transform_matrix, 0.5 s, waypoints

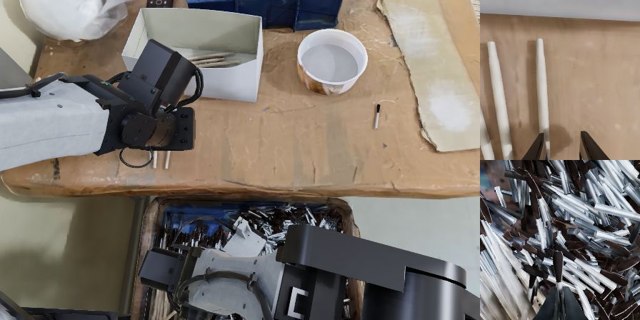R 108 47 -129, 15 -9 -99, -50 -86 0, 4. L 336 149 20, 41 -3 -91, 0 -100 3, 24. Camera 59 10 553, 39 4 -92, 4 -100 -2
right matrix: 0.851 -0.504 0.146 0.108 -0.496 -0.864 -0.088 0.047 0.170 0.003 -0.985 -0.129; gripper: 0.004
left matrix: 0.911 -0.002 0.412 0.336 0.012 -0.999 -0.033 0.149 0.411 0.035 -0.911 0.020; gripper: 0.024

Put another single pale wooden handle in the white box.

right matrix: 0.852 -0.504 0.144 0.109 -0.496 -0.864 -0.086 0.046 0.168 0.002 -0.986 -0.124; gripper: 0.038
left matrix: 0.922 0.004 0.387 0.328 0.004 -1.000 0.000 0.156 0.387 0.001 -0.922 0.012; gripper: 0.025
